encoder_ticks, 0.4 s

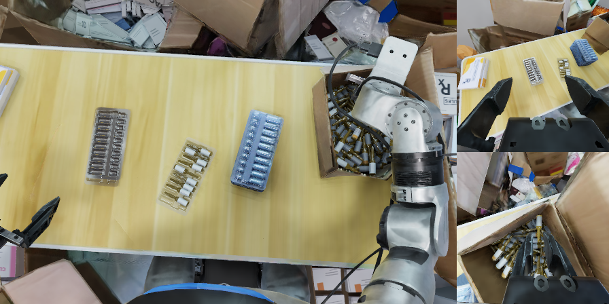R joints -48 -36 8 22 86 61 -64, 378 -250 108, 47 -30 -83, -39 -92 11, 14. L joints 35 44 73 -44 -42 64 -60, 166 281 207, 75 -32 -58, -37 -93 4, 82. Camera 113 -3 753, 22 1 -98, 4 -100 0
1503,1638,2143,2293,3027,2738,1319,14,2446,2553,2880,1548,1567,2774,1365,82

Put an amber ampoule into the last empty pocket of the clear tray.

1498,1637,2149,2307,3012,2731,1340,14,2446,2553,2880,1548,1567,2774,1365,82
